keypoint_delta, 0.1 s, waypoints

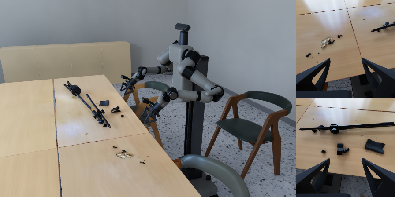R -201 678 2012, -66 68 -32, -44 -1 90, 89. L -22 679 1479, -72 68 -14, -19 0 98, 89. Base. Camera 832, 0 34 94, 100 0 0

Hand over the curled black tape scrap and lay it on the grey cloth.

R500499500497501504501500496 L500500501501502493499498502 B513506500
